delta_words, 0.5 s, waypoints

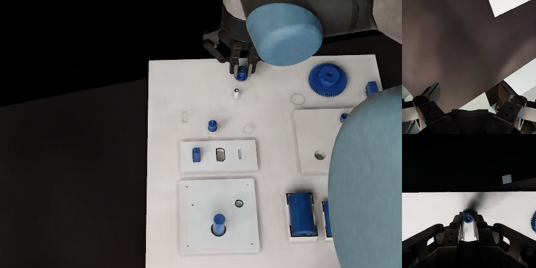R 67 750 526, 0 100 0, 100 0 3, 14. L -244 481 63, 2 100 0, 92 -2 -39, 85. Camera 789, 0 88 47, 100 0 0

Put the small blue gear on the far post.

R down 1 tipaway 0 open 10 L right 0
